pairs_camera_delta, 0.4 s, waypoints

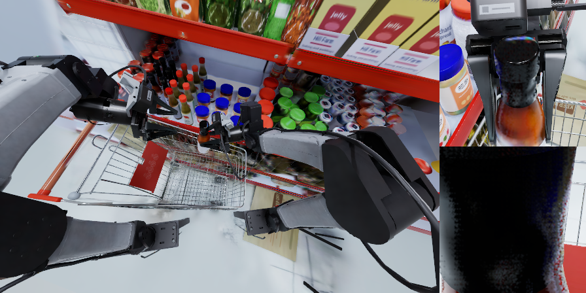R -59 -28 463, -99 15 6, -10 -89 44, 47. L -136 -73 363, 89 8 44, 11 92 -38, 65. Camera 555, 6 -45 -89

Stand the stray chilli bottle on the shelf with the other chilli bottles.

R: position x=+1 y=+1 z=+2 rotation rx=-0.9 ry=+0.4 rz=+0.2 grip=-44 | L: position x=+2 y=+3 z=-8 rotation rx=-3.1 ry=+2.1 rz=-1.7
